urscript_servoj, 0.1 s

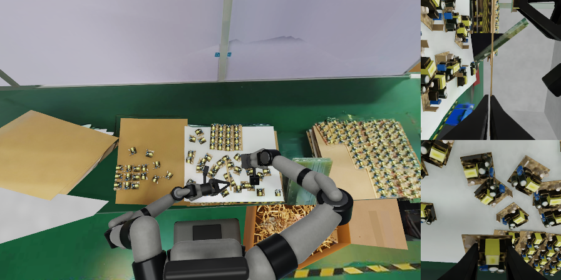R joints -78 57 -95 -99 -60 -29 -33, 403 -221 115, 27 -2 -96, -2 100 -3, 23. L joints -9 41 -57 -107 100 23 -17, 304 -112 80, 20 -98 -8, -1 -8 100, 2. Camera 63 -5 1163, 40 -3 -91, -4 -100 1
servoj([-1.3597, 0.9866, -1.6653, -1.7211, -1.0476, -0.5142, -0.5807]) # right
rq_move(190) # right
servoj([-0.1620, 0.7104, -0.9979, -1.8628, 1.7487, 0.3977, -0.3052]) # left
rq_move(251) # left

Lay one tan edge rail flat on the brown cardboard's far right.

servoj([-1.3198, 0.9616, -1.6457, -1.6545, -1.0732, -0.5248, -0.5381]) # right
rq_move(255) # right
servoj([-0.1944, 0.7523, -0.9839, -1.8731, 1.7781, 0.4213, -0.2710]) # left
rq_move(255) # left
